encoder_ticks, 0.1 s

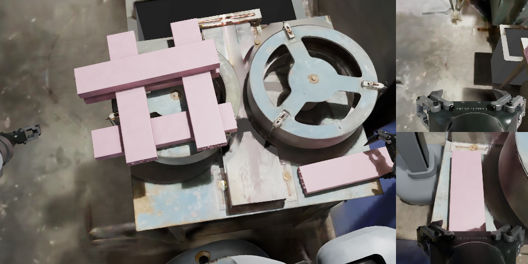R joints -73 -12 -16 80 31 33 -50, 214 -557 65, 2 42 -91, 99 -11 -3, 101. L joints -49 -27 115 -91 -118 25 -13, 610 374 170, 56 -10 -82, -12 -99 4, 101. Camera 98 28 1255, 30 -10 -95, -33 -94 0
1216,1908,1864,2960,2402,2419,1480,101,1486,1743,3354,1013,711,2338,1904,101

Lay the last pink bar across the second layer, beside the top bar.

1215,1919,1869,2953,2393,2417,1480,102,1486,1743,3354,1013,711,2338,1904,101
